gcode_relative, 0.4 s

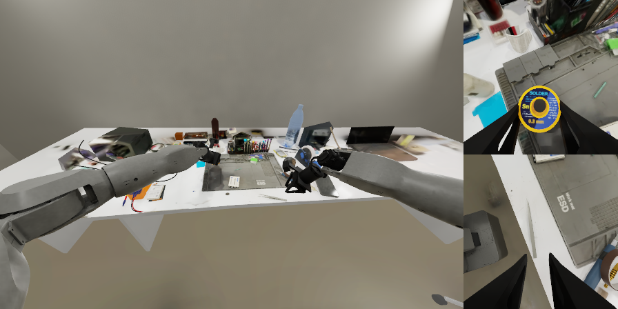R 571 -194 75, 16 47 -87, 95 -32 0, 33. L 795 157 57, 62 -25 -74, -38 -92 0, 53. Base. Camera 152 61 557, 81 0 -58, 0 -100 1

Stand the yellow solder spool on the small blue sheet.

T1 G91 G1 X-1.7 Y-10.8 Z3.8 A0.0 B0.2 C-1.8 S33.5
T2 G91 G1 X0.6 Y0.3 Z1.6 A0.1 B-0.2 C0.0 S46.9
